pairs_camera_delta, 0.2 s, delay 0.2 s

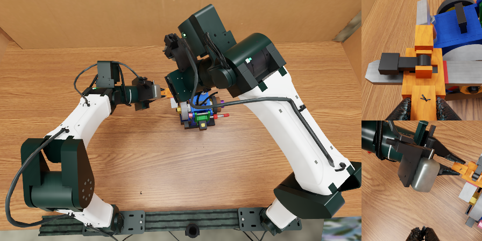R -18 -83 514, -52 6 85, 75 -45 49, 0. L -67 -93 702, 85 -10 52, 13 99 -2, 16. Camera 785, 1 -37 -93

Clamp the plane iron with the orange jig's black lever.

R: position x=+0 y=+0 z=+0 | L: position x=+9 y=+0 z=+0 rotation rx=-0.4 ry=+0.1 rz=-0.1 grip=-16
